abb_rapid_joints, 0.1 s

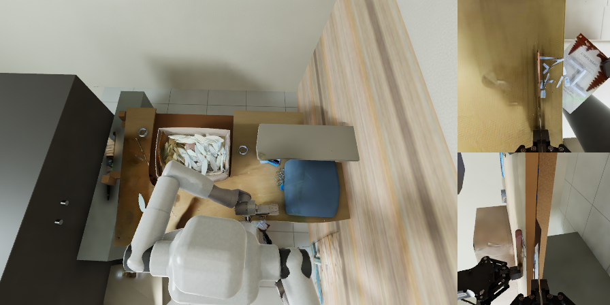R joints -69 20 -5 -94 93 2 54, 102 -211 -4, 92 34 -19, -21 0 -98, 2. L joints -79 -9 115 -96 -115 55 33, 181 -133 12, -6 -13 -99, -100 -5 7, 1. Camera 63 -46 1204, 36 2 -93, 4 -100 -1
T_ROB_R: MoveAbsJ [-68.9,20.3,-4.6,-93.9,93.4,1.5,54.1], vmax, fine, tool0;
T_ROB_R: g_MoveTo 1.6;
T_ROB_L: MoveAbsJ [-78.7,-9.1,114.6,-95.8,-115.3,54.8,33.5], vmax, fine, tool0;
T_ROB_L: g_MoveTo 0.5;

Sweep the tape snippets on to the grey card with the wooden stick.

T_ROB_R: g_MoveTo 0.0;
T_ROB_L: MoveAbsJ [-78.3,-10.3,114.9,-96.6,-117.9,54.2,36.4], vmax, fine, tool0;
T_ROB_L: g_MoveTo 0.0;
